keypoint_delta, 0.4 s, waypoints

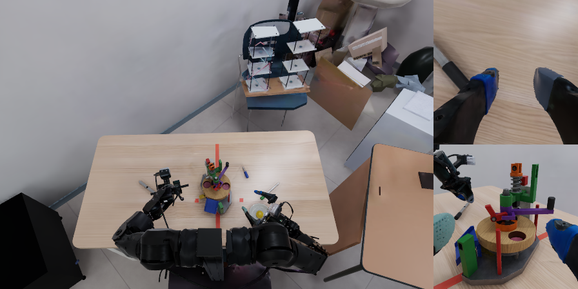R 114 1043 360, -79 -16 59, 59 1 81, 83. L -234 1136 460, -8 85 51, 97 -5 23, 29. Camera 1224, -2 86 52, 100 2 0

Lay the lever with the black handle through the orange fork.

R500500500497500496502500504 L484512501460503498465502464
